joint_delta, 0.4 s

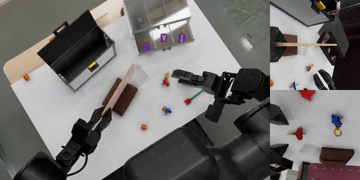R joints 12 -78 58 -115 39 17 -11, 277 -255 46, 62 42 -66, 55 37 75, 45. L joints -35 69 -81 -128 45 16 4, 299 40 140, 36 -69 -63, -89 -45 -1, 6. Camera 145 22 1338, 14 -9 -99, -54 -84 0

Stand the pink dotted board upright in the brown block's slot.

R500500500500500500500501 L509489494523487486497494
